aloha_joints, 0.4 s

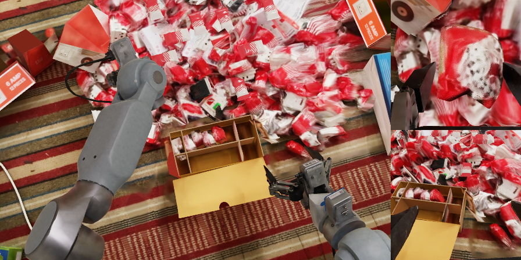R joints -114 73 27 124 13 -15 4, 302 -207 228, 81 12 -58, 13 -99 -1, 101. L joints 21 -84 25 -48 -79 28 -49, 656 72 106, 49 9 -87, 17 -99 0, 69. Camera 139 50 1328, 24 -8 -97, -30 -95 0
[0.371, -1.469, 0.433, -0.842, -1.387, 0.485, -0.854, 0.68, -1.991, 1.270, 0.476, 2.156, 0.221, -0.254, 0.063, 1.00]

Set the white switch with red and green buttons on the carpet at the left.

[0.381, -1.397, 0.429, -1.073, -1.510, 0.526, -1.040, 0.69, -1.991, 1.270, 0.476, 2.156, 0.221, -0.254, 0.063, 1.00]
